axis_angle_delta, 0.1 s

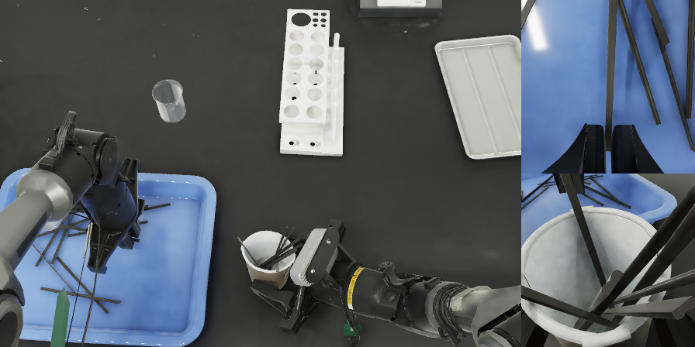R 311 22 44, 37 83 -41, 91 -41 -2, 54. L 352 228 43, -2 0 -100, 99 -17 -1, 3. Camera 5 -3 862, 48 5 -87, 4 -100 -4

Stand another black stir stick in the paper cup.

right position: 0.0 0.0 0.0; gripper: 5.4
left position: 0.2 -0.1 0.7; rotation: -0.60 -0.64 0.48 0.8; gripper: 0.1
